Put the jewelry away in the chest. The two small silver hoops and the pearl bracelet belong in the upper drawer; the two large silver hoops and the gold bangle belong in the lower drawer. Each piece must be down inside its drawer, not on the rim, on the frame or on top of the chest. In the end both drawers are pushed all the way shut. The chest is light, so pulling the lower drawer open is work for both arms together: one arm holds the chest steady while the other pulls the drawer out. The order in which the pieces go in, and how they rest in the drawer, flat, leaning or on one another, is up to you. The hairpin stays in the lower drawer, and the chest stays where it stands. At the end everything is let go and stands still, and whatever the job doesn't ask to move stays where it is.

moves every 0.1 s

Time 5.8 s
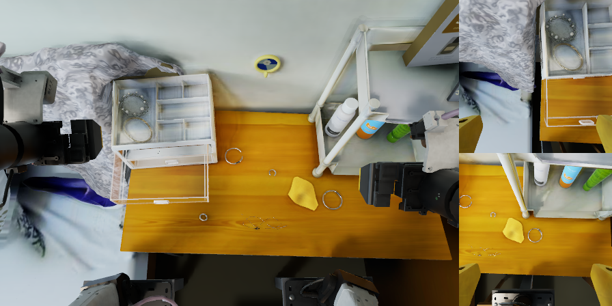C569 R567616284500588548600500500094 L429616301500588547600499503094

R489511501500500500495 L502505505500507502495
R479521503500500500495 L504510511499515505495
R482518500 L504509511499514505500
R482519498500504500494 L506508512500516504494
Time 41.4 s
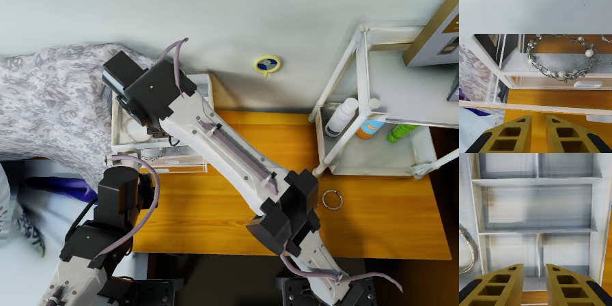C569 R472648322501594533600497505017 L446671302494571570600499510010

R503494506 L499496521501503501500
R503494506 L499498517501503501500
R504493506 L499497515501503501500
R504494505 L499497510
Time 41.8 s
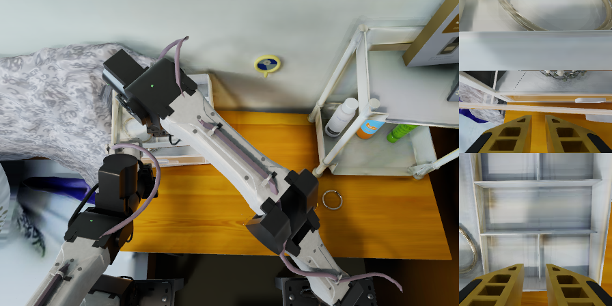C569 R472647323500594533600498506017 L446671307494572569600500508010

R504495504 L499496509
R502497502 L499496510
R500498501 L499496511
L499496512
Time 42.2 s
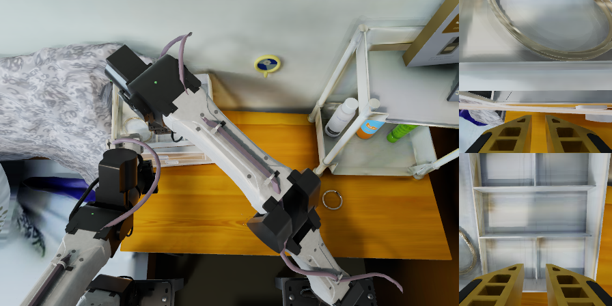C569 R472646324499594533600498506017 L445671309494572569600500508010

L499496510
L499496507
L499496504
L499496504
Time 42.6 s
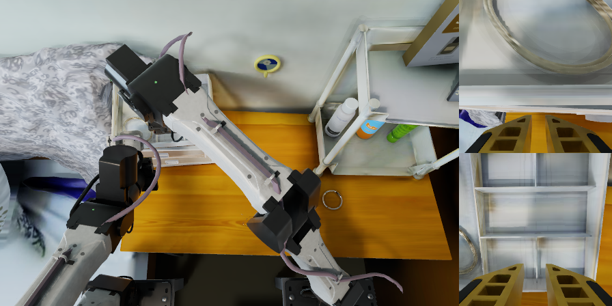C569 R472646324499594533600498506017 L445671310494572569600500508010

L499496504
L499497503
hold
hold
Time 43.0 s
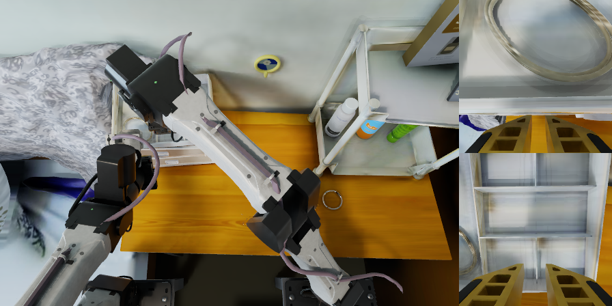C569 R472647324499594533600498506017 L445671311495571570600500506010

hold
hold
R501510500499500500500 L500500495
R501521499 L501500489
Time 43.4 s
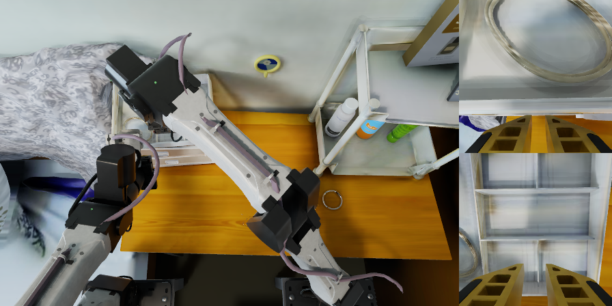C569 R472649325499594533600498506017 L445670311495571571600500506010

R503527497 L502503480504499500505
R505517493 L503508471506499500505
R504498495502499503500 L502519465507499501522
R504499495 L501524465509498502519
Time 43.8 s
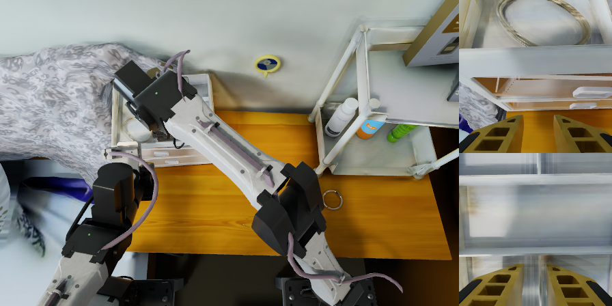C569 R472658325500595532600498506017 L446668306497563577600499505024

R504498495 L505527475509497502524
R504498495 L509530483508497502516
R504498495 L514534490504496502508
R504498495 L513539490500495503500
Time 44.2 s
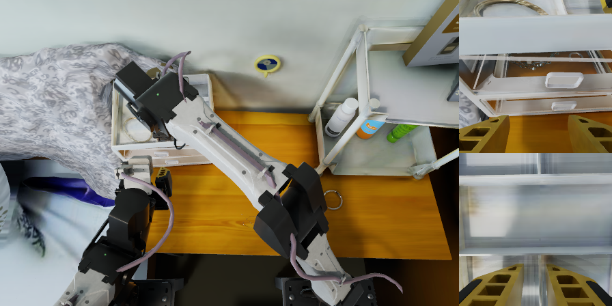C569 R472658325499594533600498506017 L452670304500547588600497502048

R504498495 L509537490498494503500
R504498495 L503532489498493503500
R503498496 L500527489498493503500
R501498498 L499524489498494503500
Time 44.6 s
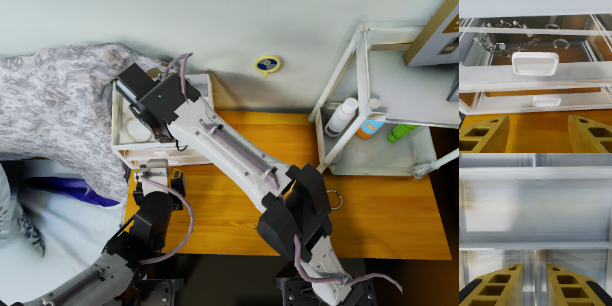C569 R472658324499595533600498507017 L459676305498546589600499503048

R500498499 L497523489498495502500
R500498499 L494519488497496502500
R500498499500500500495 L494519487497496503500
R500498499500500500495 L496517488498497502500
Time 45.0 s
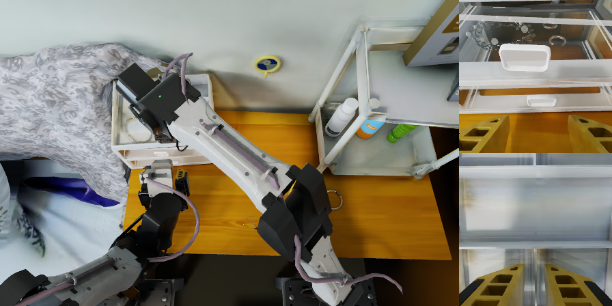C569 R472658324499595532600498507014 L461678306496544590600499505048

R500498500500500500493 L498519488498497503500
R499498501501500500494 L497519488497497503500
R499498501501500500495 L495517487497497503500
R500498501501500500495 L493513488498497502500
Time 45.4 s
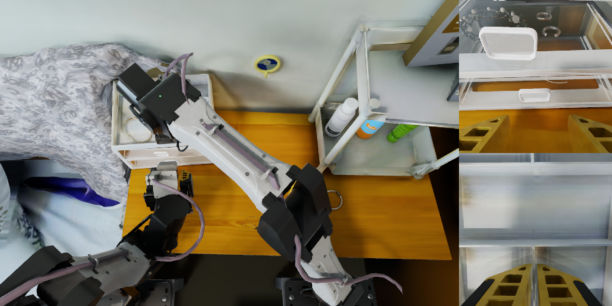C569 R473658323500595532600498507002 L463681306495544590600500505048

R499498501 L493510489498498501500
R499498501 L492511488497498502500
R499498501 L492511488497498502500
R499498501501500501505 L492511488497498502500
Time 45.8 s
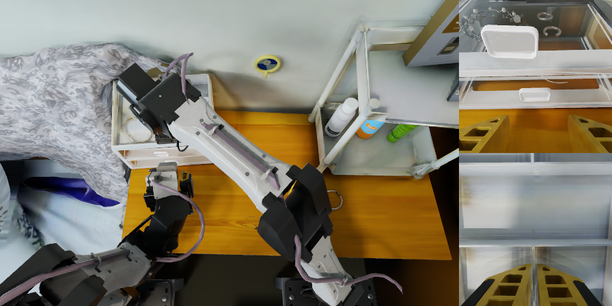C569 R473658323500595532600498507002 L462681305495543590600500506048

R499498501 L493510490497499502500
R499498501 L495507493
R499498501 L498504496
R499498501 L499502498
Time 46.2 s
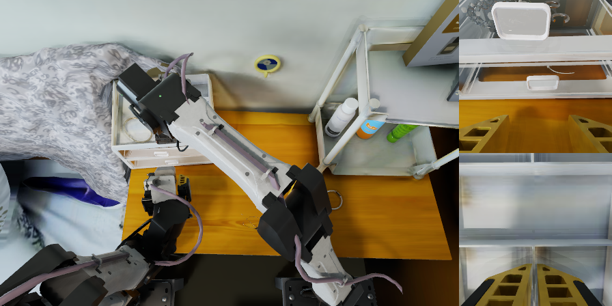C569 R473658323500595532600498507002 L461683303493545589600501507048

hold
hold
hold
hold
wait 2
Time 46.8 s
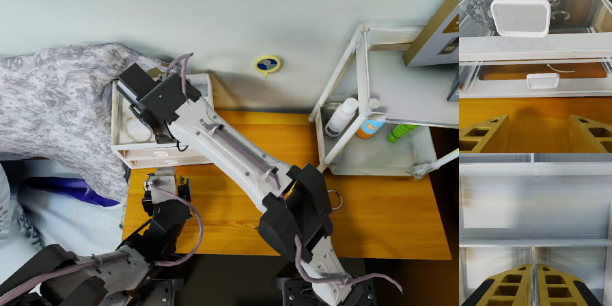C569 R473658323499595532600499507002 L461683303493545589600501507048

L501502508
L501503515
L503503519
L505498522
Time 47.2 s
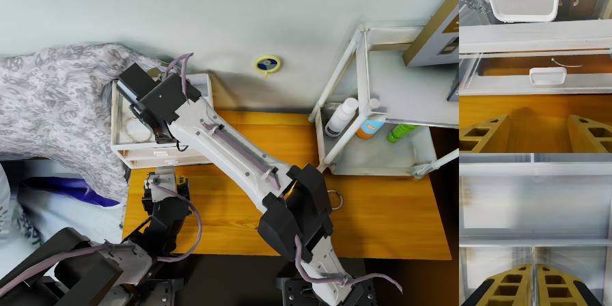C569 R473658323499595532600499507002 L459686304492547588600503508048

L508494523503501498500
L508493518503501498500
L507493517503501498500
L505492518503501498500
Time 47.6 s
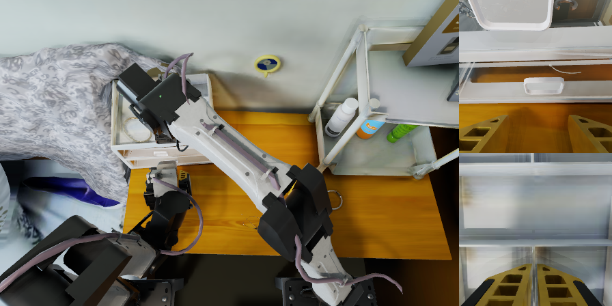C569 R473658323499595532600499507002 L460687307492547588600502508048

L505493520503501498500
L505493520503502499500
L506493518503502499500
L506493515503502499500
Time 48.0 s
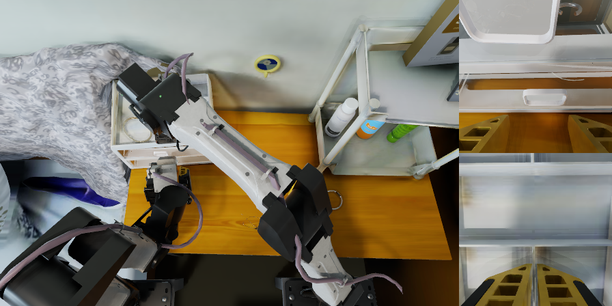C569 R473658323499595532600499507002 L460687310492547588600502508048

L506492513503502499500
L505492512503502499500
L505491512503501498500
L505491512503501498500
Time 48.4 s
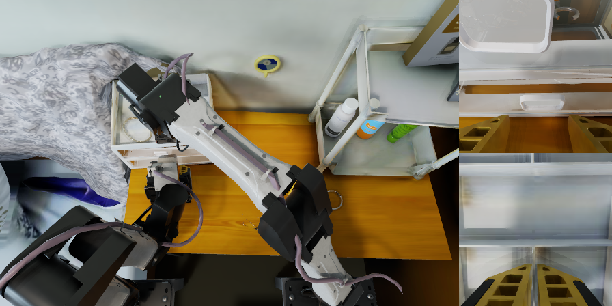C569 R473658323499595532600499507002 L461687311492547588600502508048

L504493509
L502496505
L501498502
hold
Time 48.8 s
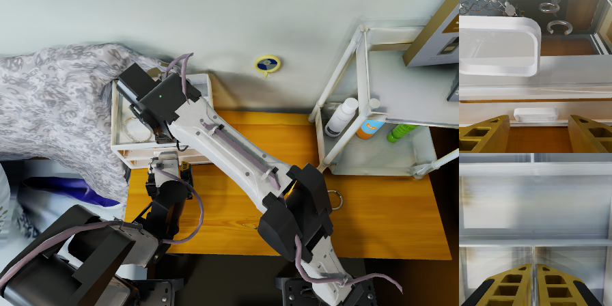C569 R473658323499595532600499507002 L462686313494546589600501507048

hold
hold
L500499500500500500494
L500500500500500500494
L500499500500500500488
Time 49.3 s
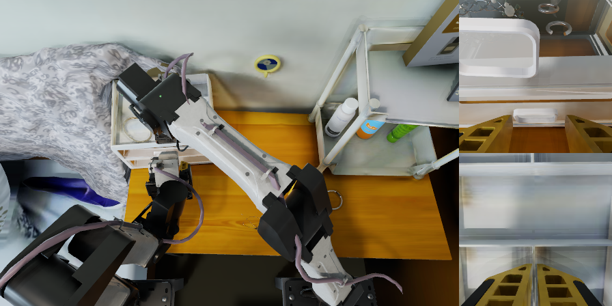C569 R473658323499595532600499507002 L462685313494545589600501507043

L500500500500500500488
L500499500500500500488
L501500500500500500488
L501500500500500500494
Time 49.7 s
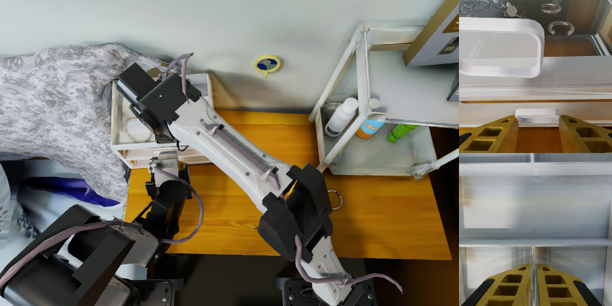C569 R473658323499595532600499507002 L461685313493545589600501507033

L501500500500500500494
L502500496500500500494
L502500492500500500504
L501499488
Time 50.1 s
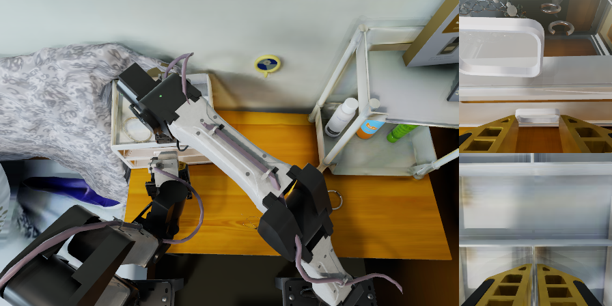C569 R473658324499595532600499507002 L461685313493546589600501508033

L501500483499500500500
L500500479497500500500
L500501477496500500500
L500501477495500500500
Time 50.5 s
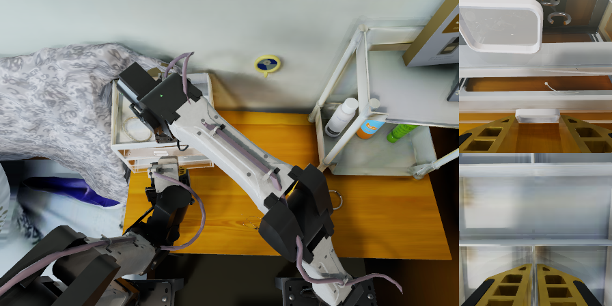C569 R473657324499595532600499507002 L462685308493549587600500508033

R500502500 L500502477495500500500
R500503500 L500503477495500500500
R500503500 L500504477496500500500
R500503500 L500504478496500500500
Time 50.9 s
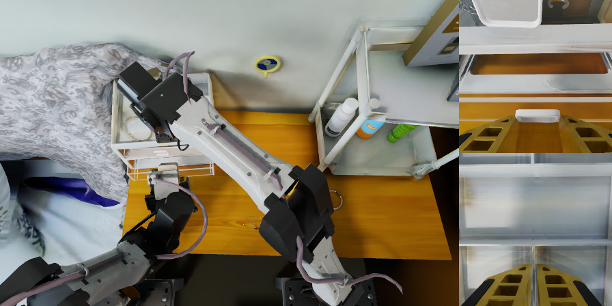C569 R473657324499595532600499507002 L463684303493553584600500508033

R500503500 L500504478495501500500
R500503500 L500504478495501500500
R500503500 L500505479495501500500
R500503500 L500505480495500500500
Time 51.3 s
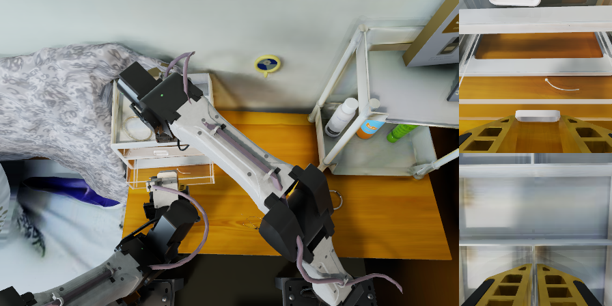C569 R473657324499595532600499507002 L463684297493558582600500508033

R500503500 L501505480495500500500
R500502500 L501505480495500500500
R500503500 L501505480495500500500
R500502500 L501505480494500500500
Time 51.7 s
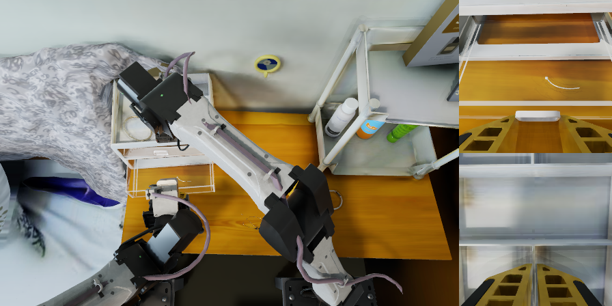C569 R473657324499595532600499507002 L463684291494561579600500508033

R500502500 L501505480494500499500
R500502500 L502505480494500499500
R500502500 L502505482494500499500
R500502500 L501505485495500499500
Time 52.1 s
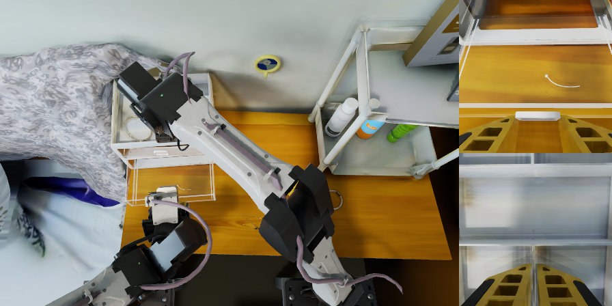C569 R473657324499595532600499507002 L463684286494565576600500508033

R500502500 L501505486495500499500
R500502500 L501505487495500499500
R500502500 L501505487495500500500
R500502500 L501506487495500500500
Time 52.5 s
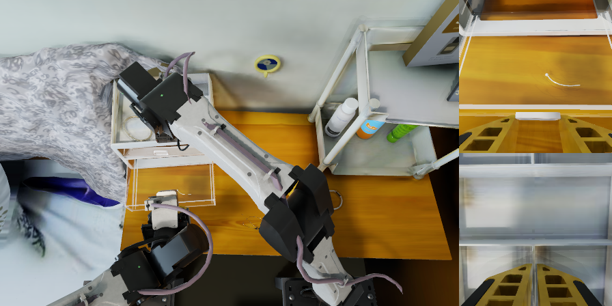C569 R473657324499595532600499507002 L464683283494568573600500508033

R500502500 L501505489496500499500
L501505492
L501505494
L500506495
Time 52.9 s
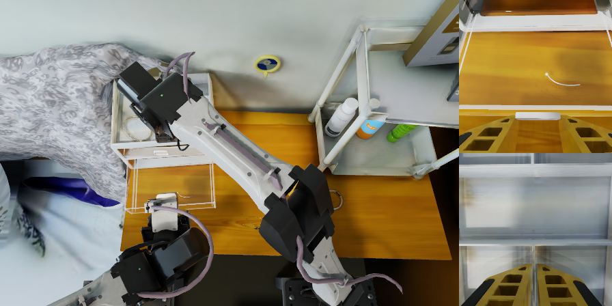C569 R473657324499595532600499507002 L464683282494568573600500508033

R500502500 L500506495
L500505495
L500505495
L500505496
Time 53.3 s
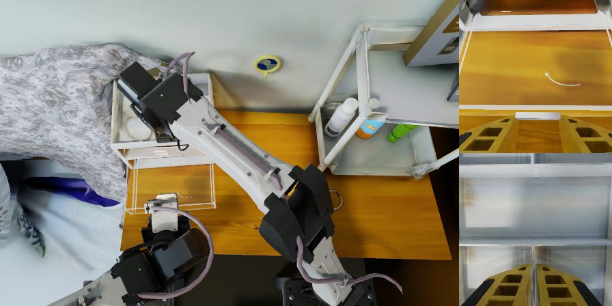C569 R473657324499595532600499507002 L464683281494568573600500508033

L500505497
L500504497
L500504497
L499504497
L499504498
